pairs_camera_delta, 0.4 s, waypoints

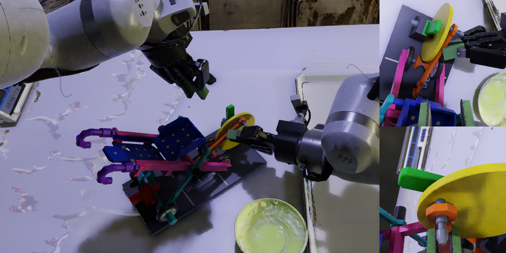R 107 21 922, -83 -17 53, 45 38 81, 13. L 14 -74 801, 47 55 70, 76 15 -63, 30. Camera 846, -9 -62 -78

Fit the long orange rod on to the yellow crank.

R: position x=+3 y=+0 z=+7 rotation rx=+5.0 ry=+6.1 rz=-6.2 grip=-13 | L: position x=+0 y=+0 z=+0 rotation rx=+0.0 ry=+0.0 rz=-0.1 grip=-1
